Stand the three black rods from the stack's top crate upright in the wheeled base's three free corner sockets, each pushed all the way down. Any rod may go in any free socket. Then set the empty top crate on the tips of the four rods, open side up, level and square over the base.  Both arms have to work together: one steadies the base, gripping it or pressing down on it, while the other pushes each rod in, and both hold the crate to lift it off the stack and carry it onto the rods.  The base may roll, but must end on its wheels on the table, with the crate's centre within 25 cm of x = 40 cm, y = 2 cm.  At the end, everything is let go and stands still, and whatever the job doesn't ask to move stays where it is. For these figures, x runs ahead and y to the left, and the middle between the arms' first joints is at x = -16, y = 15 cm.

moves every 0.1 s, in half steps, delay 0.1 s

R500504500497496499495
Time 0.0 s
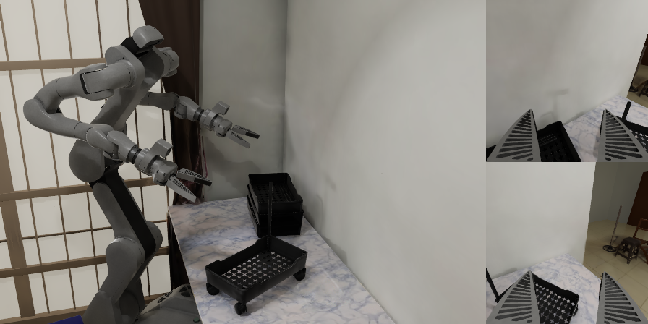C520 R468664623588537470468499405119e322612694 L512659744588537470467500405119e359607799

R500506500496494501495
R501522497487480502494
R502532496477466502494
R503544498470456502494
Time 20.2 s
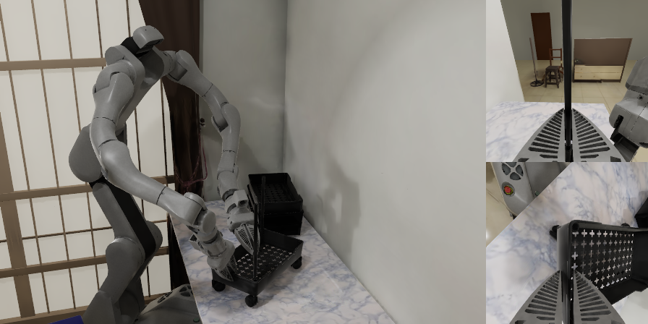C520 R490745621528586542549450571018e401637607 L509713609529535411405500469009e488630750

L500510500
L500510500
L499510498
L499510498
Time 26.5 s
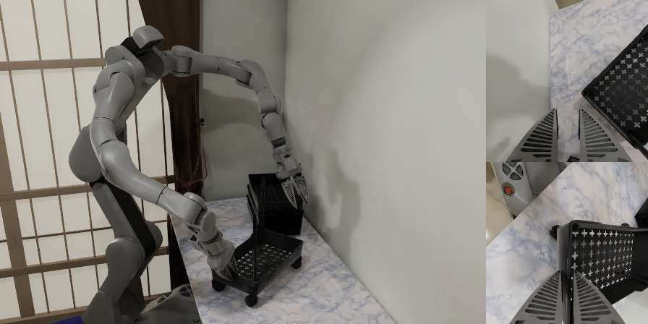C520 R490745621528586542549450571018e401637607 L558708695532594486406529481039e508582769

L529530660544490518467
L530524659543492516467
L522512643536494509485
L511504636529496504506
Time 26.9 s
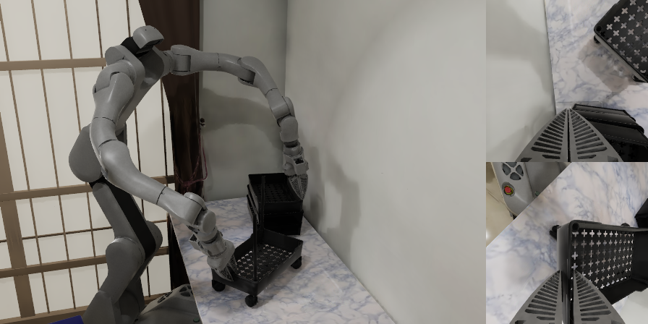C520 R490745621528586542549450571018e401637607 L562715724521597512404523483000e508579763

L490498633522498500506
L482492632515498494505
L474492635514498493505
L467496638515498494505e488486577
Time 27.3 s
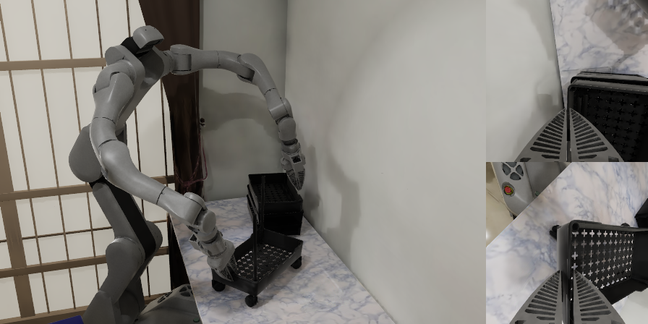C520 R490745621528586542549450571018e401637607 L560715749522594526405527486001e508577770

L466498633514498495500e485484569
L475492622511498492500
L481506599508498494500
L479522583508498497500
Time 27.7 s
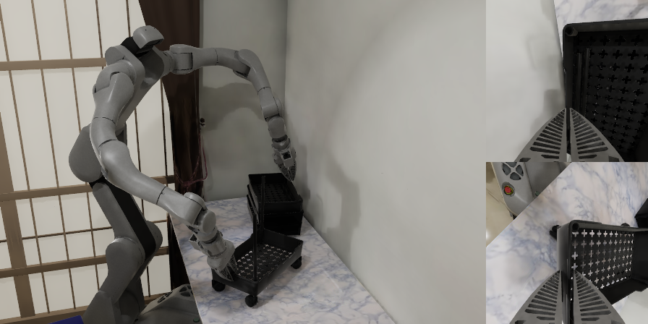C520 R490745621528586542549450571018e401637607 L554715774526590535406532489002e505576784

L493532549e498506504
L493540529e504508488
L506522505
L506510501
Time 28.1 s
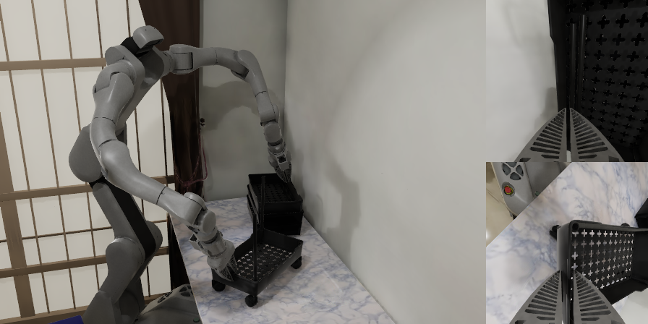C520 R490745621528586542549450571018e401637607 L552721784527589538406533489002e504578786

L499506503
Le503496491
Le503496491
L507496495
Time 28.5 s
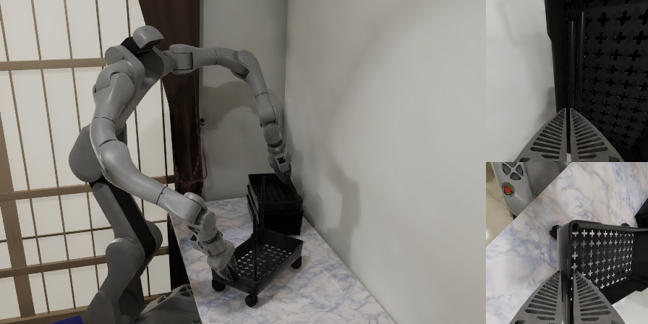C520 R490745621528586542549450571018e401637607 L551723785527589538406533489002e504578786

L505498497
L503498498
hold
hold
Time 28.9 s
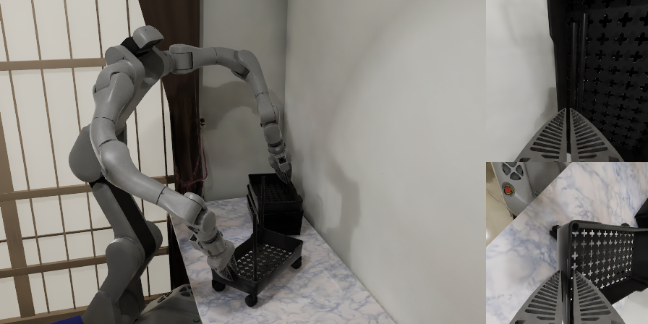C520 R490745621528586542549450571018e401637607 L552722785527589538406533489002e504578785

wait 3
L501508502
L501514502
L498532508502500499500
L498544511
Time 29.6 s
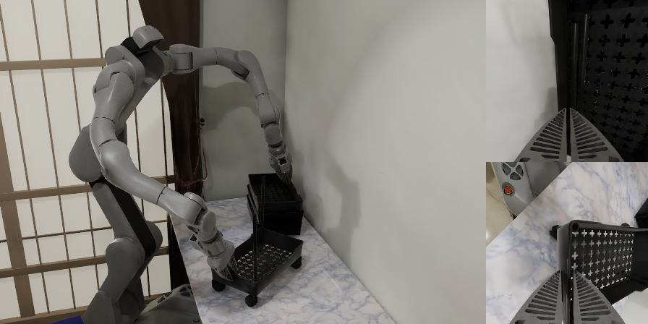C520 R490745621528586542549450571018e401637607 L553724785528588538407534489002e505579785

L494546512
L495540513
L498526511e503510483
L496518508e505502482
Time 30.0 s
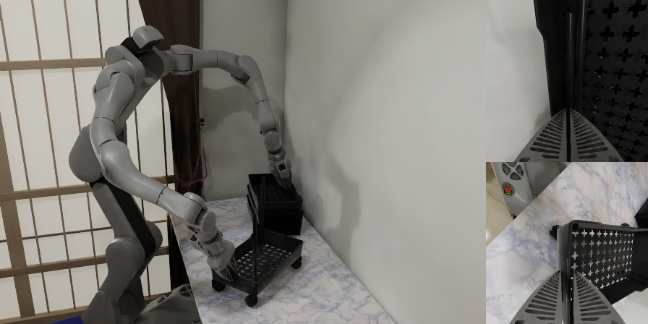C520 R490745621528586542549450571018e401637607 L552732787528588538407534489002e505583783

L503508498
L502506496
L491508501
L486510500
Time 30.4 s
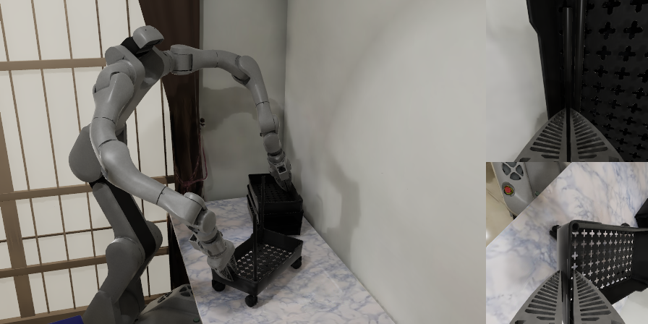C520 R490745621528586542549450571018e401637607 L552734787528588538407535489002e506584781

L483510500
L483508500
L478506500
L474506501
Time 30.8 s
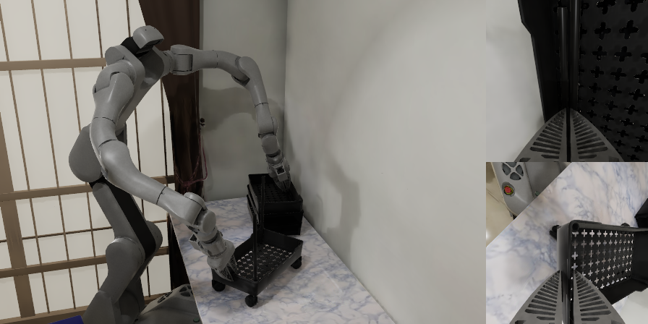C520 R490745621528586542549450571018e401637607 L551734787529588538407535490002e505585781

L477498502
L481490501e502484499
L486484497499498513500e506468481
L502480489496500522500
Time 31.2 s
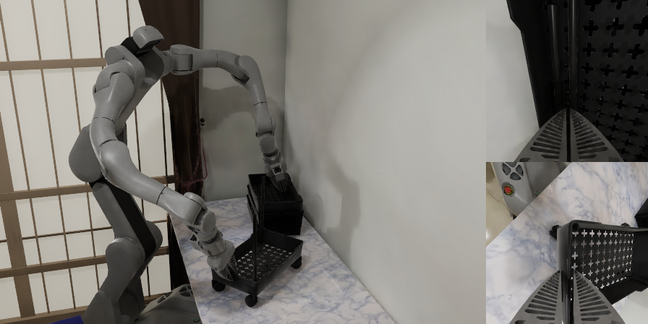C520 R490745621528586542549450571018e401637607 L546734788526589539406532489002e505583781

L511480485495502525520
L506486491496502522520
L501492494498500518511
L498498497498500518500
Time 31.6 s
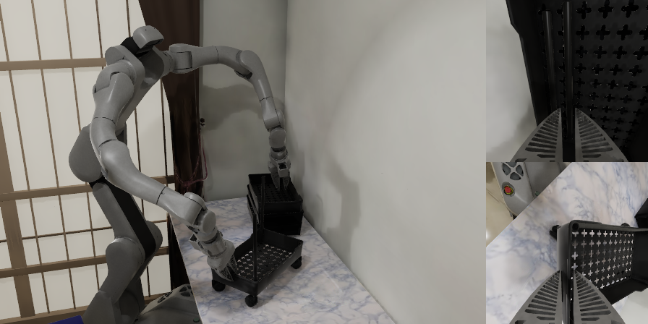C520 R490745621528586542549450571018e401637607 L545731786508593536402514488021e507578775

L497504499498502518500
L496506501498502518500
L497506499499502513500
L498506501500502507500
